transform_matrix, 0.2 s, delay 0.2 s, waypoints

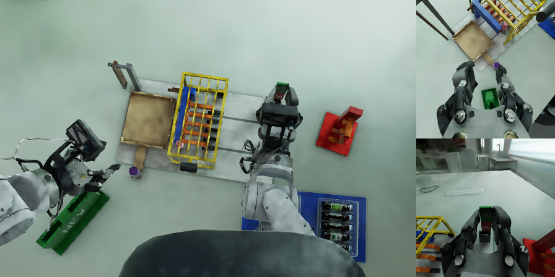R 503 -154 157, 99 -14 0, -14 -99 0, 24. L 355 217 143, 49 -56 -67, -76 -66 0, 40. Camera 183 5 1028, 24 0 -97, 0 -100 0
right matrix: 0.003 -0.141 0.990 0.503 0.004 -0.990 -0.141 -0.154 1.000 0.005 -0.003 0.157; gripper: 0.024
left matrix: 0.440 -0.755 0.486 0.355 -0.508 -0.656 -0.559 0.217 0.741 -0.001 -0.672 0.143; gripper: 0.040

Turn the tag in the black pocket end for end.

right matrix: -0.002 -0.161 0.987 0.503 0.002 -0.987 -0.161 -0.149 1.000 0.002 0.002 0.148; gripper: 0.009
left matrix: 0.439 -0.758 0.483 0.354 -0.511 -0.653 -0.560 0.217 0.739 -0.001 -0.674 0.143
